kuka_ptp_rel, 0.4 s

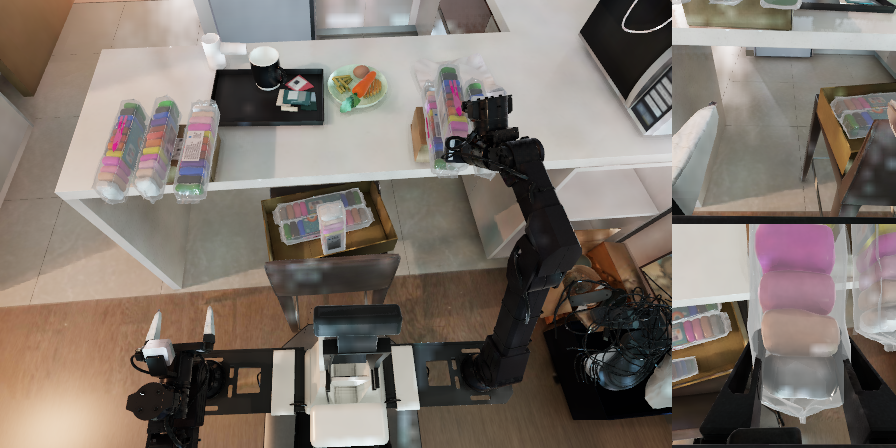R joints 10 117 -124 56 -8 10, 448 -275 202, 69 -3 -72, -4 -100 0, 41. L joints 2 2 1 1 1 -3, 120 343 74, 100 5 1, 5 -100 5, 101. Camera -88 37 844, 47 -3 -88, -3 -100 1

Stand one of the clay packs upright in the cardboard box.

R: PTP_REL {A1 -0.03, A2 0.20, A3 -0.24, A4 0.21, A5 -0.06, A6 0.02}
R: GRIP(0.0)
